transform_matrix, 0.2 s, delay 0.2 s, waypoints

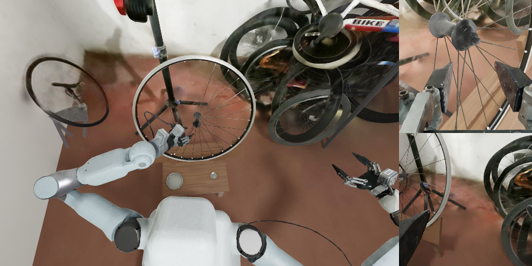R 296 -571 460, 84 47 -28, 49 -87 0, 101. L 451 35 309, 63 -52 -58, -66 -75 -3, 46. Camera 69 -32 1130, 42 2 -91, 5 -100 0
right matrix: 0.250 0.489 0.836 0.296 0.137 -0.872 0.469 -0.571 0.959 -0.003 -0.285 0.460; gripper: 0.101
left matrix: 0.415 -0.660 0.627 0.451 -0.402 -0.751 -0.525 0.035 0.817 -0.034 -0.576 0.309; gripper: 0.046

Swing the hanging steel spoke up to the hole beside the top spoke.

left matrix: 0.421 -0.662 0.620 0.449 -0.445 -0.746 -0.495 0.031 0.791 -0.067 -0.608 0.296; gripper: 0.045
